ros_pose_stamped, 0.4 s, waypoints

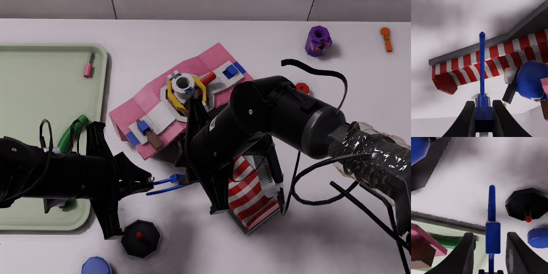R 262 40 131, -5 47 -88, -97 -25 -8, 22. L 247 101 129, 22 -63 -74, 97 24 8, 12. Camera -28 -8 864, 43 2 -90, 2 -100 -1
right_pose: {position: {x: 0.2617, y: 0.0397, z: 0.1306}, orientation: {x: -0.773, y: 0.587, z: 0.164, w: 0.177}}
right_gripper: {position: 0.0219}
left_pose: {position: {x: 0.2469, y: 0.1009, z: 0.1287}, orientation: {x: 0.587, y: 0.726, z: -0.189, w: 0.305}}
left_gripper: {position: 0.0116}

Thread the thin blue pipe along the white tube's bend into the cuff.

right_pose: {position: {x: 0.2596, y: 0.0470, z: 0.1194}, orientation: {x: -0.777, y: 0.581, z: 0.169, w: 0.174}}
left_pose: {position: {x: 0.2463, y: 0.1014, z: 0.1285}, orientation: {x: 0.587, y: 0.726, z: -0.189, w: 0.304}}
left_gripper: {position: 0.0000}
